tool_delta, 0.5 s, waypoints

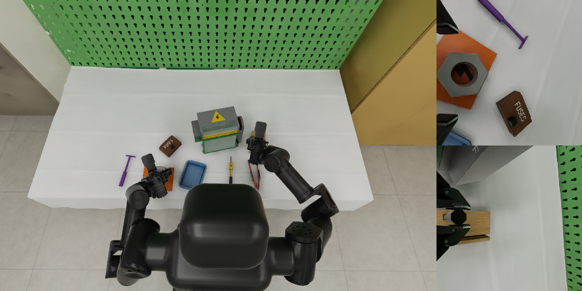R 210 1137 578, 13 72 68, 98 -1 -18, 20. L -289 1156 392, -25 82 52, 90 0 43, 104. Camera 1269, 1 90 43, 100 -1 0

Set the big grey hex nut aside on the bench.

R498500486500500500525 L487501540502500498501
